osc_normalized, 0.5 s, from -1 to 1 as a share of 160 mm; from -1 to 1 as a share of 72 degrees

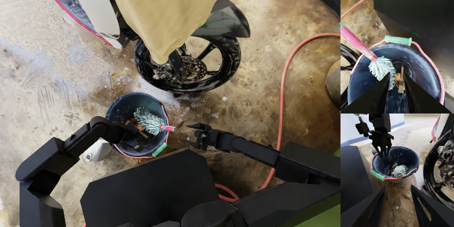R 257 -254 327, 49 73 -48, 83 -56 -1, 57. L 304 -48 269, -31 -43 -85, -59 79 -19, 30. Camera 245 -178 1155, 14 -4 -99, -33 -95 -1

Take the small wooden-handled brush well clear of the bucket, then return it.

done
